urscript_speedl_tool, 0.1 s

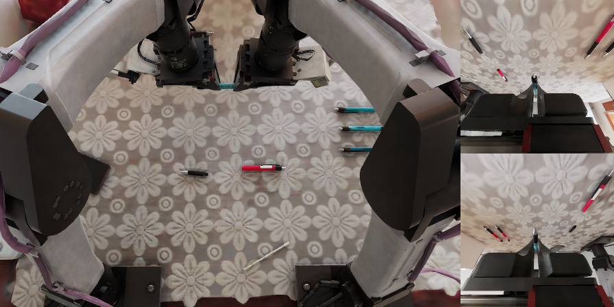R 23 508 284, -12 99 -2, 1 -2 -100, 9. L -31 506 283, 12 99 -1, -1 2 100, 8. Camera 609, 0 96 28, 100 0 0

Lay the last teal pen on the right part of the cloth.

speedl(in_tool([0.002, 0.000, 0.004, -0.03, 0.01, -0.01]), a=5) # right
rq_move(255) # right
speedl(in_tool([0.000, 0.000, 0.000, 0.00, 0.00, 0.00]), a=5) # left
rq_move(168) # left
